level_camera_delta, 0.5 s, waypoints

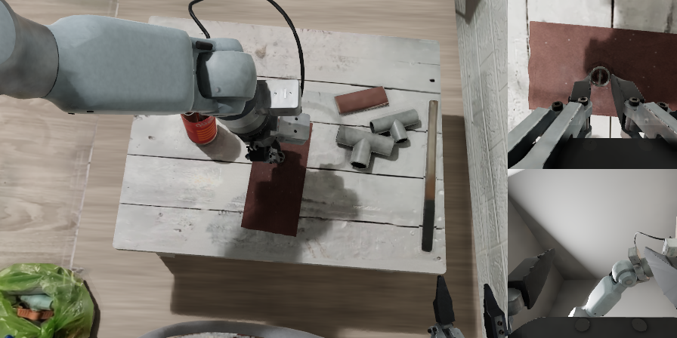R 253 717 82, -17 -29 94, -30 93 23, 85. L 41 960 330, 28 96 -2, -9 0 -100, 19. Camera 1239, 0 95 30, 100 0 0

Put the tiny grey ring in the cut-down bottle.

R500500500500500500501 L447452477503470496481
